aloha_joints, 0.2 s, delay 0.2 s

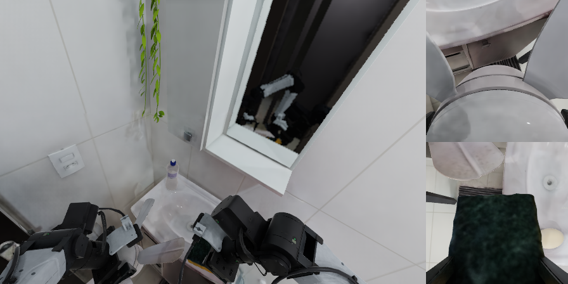R joints 32 55 65 -78 -3 -9, 158 -123 270, 30 25 -92, 65 -76 1, 57. L joints -12 87 58 -51 31 57, 262 88 157, 4 -53 -85, -95 -28 13, 93. Camera 48 23 763, 67 -42 -61, -39 -90 19
[-0.210, 1.516, 1.005, -0.892, 0.534, 0.991, 0.95, 0.551, 0.959, 1.133, -1.353, -0.054, -0.150, 0.58]

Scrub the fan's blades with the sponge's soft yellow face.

[-0.210, 1.516, 1.005, -0.892, 0.534, 0.990, 0.76, 0.553, 0.958, 1.144, -1.339, -0.061, -0.151, 0.43]
